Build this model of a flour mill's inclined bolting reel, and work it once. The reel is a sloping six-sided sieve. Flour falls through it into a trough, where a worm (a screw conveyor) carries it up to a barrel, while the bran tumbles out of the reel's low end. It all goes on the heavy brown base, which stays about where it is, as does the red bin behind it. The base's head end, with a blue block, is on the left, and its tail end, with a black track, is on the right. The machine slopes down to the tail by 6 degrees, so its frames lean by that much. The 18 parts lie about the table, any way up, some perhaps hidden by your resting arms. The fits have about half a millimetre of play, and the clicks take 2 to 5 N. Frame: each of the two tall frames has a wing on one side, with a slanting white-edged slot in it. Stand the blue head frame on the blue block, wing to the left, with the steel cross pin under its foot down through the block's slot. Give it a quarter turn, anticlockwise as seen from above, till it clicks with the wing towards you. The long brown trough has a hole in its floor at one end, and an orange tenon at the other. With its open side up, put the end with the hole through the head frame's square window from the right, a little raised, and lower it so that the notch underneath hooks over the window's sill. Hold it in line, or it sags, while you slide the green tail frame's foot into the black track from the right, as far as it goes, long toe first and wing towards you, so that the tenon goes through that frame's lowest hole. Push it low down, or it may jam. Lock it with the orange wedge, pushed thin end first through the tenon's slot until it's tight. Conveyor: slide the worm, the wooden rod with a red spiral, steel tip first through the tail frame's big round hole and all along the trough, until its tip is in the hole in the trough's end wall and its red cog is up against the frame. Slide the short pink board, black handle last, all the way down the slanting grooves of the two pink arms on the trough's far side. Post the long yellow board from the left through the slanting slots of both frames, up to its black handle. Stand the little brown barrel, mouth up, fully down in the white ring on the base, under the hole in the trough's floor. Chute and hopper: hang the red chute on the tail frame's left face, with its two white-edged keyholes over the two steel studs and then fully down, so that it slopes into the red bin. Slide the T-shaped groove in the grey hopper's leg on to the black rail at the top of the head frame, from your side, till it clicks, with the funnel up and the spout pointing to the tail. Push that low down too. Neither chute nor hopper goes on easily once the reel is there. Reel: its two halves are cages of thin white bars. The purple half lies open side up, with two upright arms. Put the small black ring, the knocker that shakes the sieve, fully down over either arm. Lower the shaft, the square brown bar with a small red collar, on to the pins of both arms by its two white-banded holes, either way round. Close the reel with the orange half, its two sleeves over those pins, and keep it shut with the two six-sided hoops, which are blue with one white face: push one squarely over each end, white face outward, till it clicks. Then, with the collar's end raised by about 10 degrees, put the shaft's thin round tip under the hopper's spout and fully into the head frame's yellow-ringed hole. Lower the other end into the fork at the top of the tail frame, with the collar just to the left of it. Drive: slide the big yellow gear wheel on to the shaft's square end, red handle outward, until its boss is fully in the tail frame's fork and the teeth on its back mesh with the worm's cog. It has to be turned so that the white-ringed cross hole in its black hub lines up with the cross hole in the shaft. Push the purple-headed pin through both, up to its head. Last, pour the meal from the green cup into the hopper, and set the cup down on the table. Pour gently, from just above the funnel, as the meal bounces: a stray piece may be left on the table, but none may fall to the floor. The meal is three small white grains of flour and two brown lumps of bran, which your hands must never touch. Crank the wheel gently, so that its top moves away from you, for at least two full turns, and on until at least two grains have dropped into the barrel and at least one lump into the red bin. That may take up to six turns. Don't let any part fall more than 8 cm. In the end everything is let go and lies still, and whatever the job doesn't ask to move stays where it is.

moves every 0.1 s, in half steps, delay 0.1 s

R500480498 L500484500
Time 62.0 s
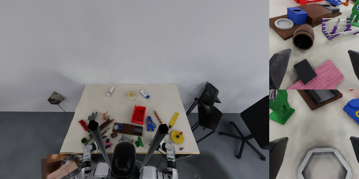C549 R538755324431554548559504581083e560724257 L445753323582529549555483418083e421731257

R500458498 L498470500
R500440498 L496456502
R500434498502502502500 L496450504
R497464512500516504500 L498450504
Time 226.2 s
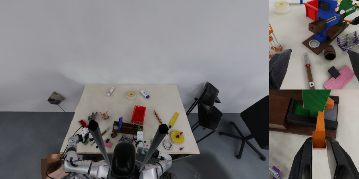C549 R510757335496567574600502504016e555723284 L425724332578533553557499418081e409688274

R500500500500500500490
R500500500
hold
hold
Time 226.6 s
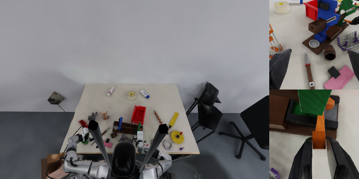C549 R510757335495567574600502504016e555723284 L425724332578533553557499418081e409688274

hold
R502498502
R502496502502504500490
R502496508
R503496514
R505496514
R505496518
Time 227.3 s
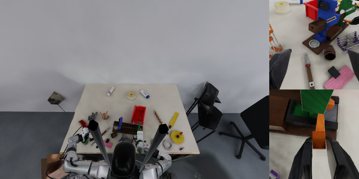C549 R510757336496567574600502503016e555723284 L425724332578533553557499418081e409688274

R505496520
R505496520
R500500500500500500490
R500500500
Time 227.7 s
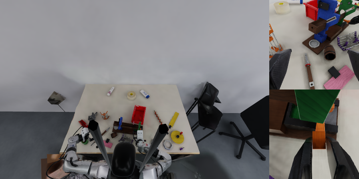C549 R510757337496567574600502504016e554723285 L425724332578533553557499418081e409688274

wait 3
R500496502
R502494502502502500490
R502494502
R502492502504502502490
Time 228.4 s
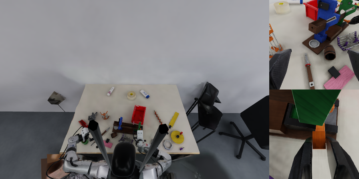C549 R510757337496567574600502503016e554723285 L425724332578533553557499418081e409688274

R502492508
R503492514
R505492516
R505492518
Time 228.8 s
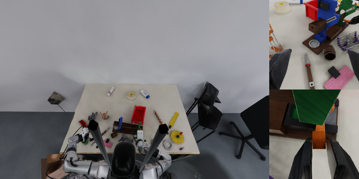C549 R510757337496567574600502503016e554723285 L425724332578533553557499418081e409688274

R505490522
R505490524
R500500500500500500490
R500500500
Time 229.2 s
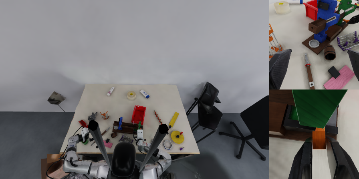C549 R511758339496567574600502504016e554722285 L425724332578533553557499418081e409688274

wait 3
R500496502
R502496502
R502494502502498502490
R502492502
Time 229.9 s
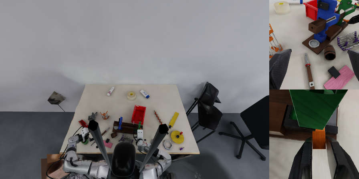C549 R511757338496567574600502504016e554722285 L425724332578533553557499418081e409688274

R502490506
R503490512
R503490516
R503492522
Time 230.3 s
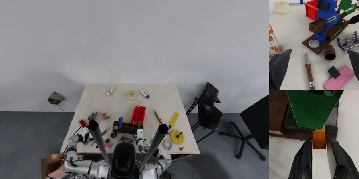C549 R511757339495568574600502505016e555722285 L425724332578533553557499418081e409688274

R505490522
R500500500500500500490
R500500500
hold
